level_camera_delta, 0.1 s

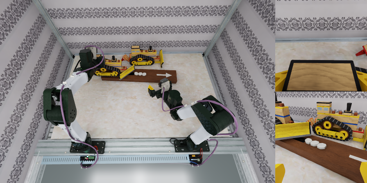R 114 717 461, -45 10 89, 89 -1 45, 93. L -281 653 629, 0 45 89, 100 1 -1, 63. Camera 848, -1 87 49, 100 1 0

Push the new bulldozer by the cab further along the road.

R500500500500500500499 L510499498508512496459
